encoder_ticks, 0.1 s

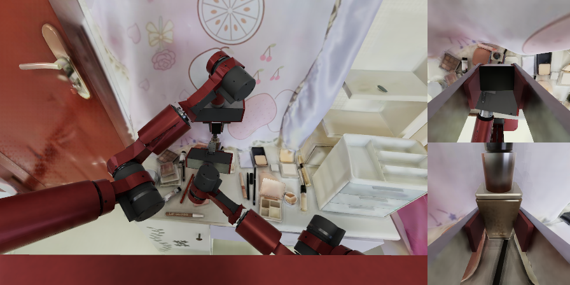R joints 133 -112 -138 -55 -45 68 71, 627 -8 63, 92 -18 -34, -19 -98 1, 33. L joints -137 -127 132 -62 1 109 -53, 600 -11 195, 26 0 -97, 0 -100 0, 33. Torso joints 548. Base. Head 0 50. Camera 95 0 708, 65 0 -76, 0 -100 0
3562,774,480,1422,1534,2823,2853,33,493,608,3554,1345,2064,3285,1441,33,548,0,0,2048,2048,2616

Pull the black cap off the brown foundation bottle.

3572,763,481,1445,1531,2828,2860,0,493,608,3554,1345,2064,3285,1441,0,548,0,0,2048,2048,2616
